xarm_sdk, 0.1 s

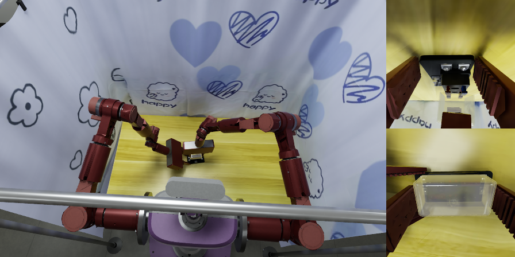R 412 1 57, 6 6 -100, 19 -98 -5, 66. L 396 49 17, 10 -63 -77, 99 17 -1, 49. Camera -119 4 1270, 50 2 -86, 7 -100 2
right.set_servo_cartesian([412.1, 0.6, 57.1, -177.1, -4.1, 10.9])
right.set_gripper_position(606)
left.set_servo_cartesian([395.7, 48.5, 17.4, -179.2, 39.9, 100.1])
left.set_gripper_position(457)

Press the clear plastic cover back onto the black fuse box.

right.set_servo_cartesian([411.9, 0.1, 54.4, -177.0, -4.1, 11.0])
right.set_gripper_position(231)
left.set_servo_cartesian([395.6, 48.5, 17.4, -179.3, 39.9, 100.0])
left.set_gripper_position(68)
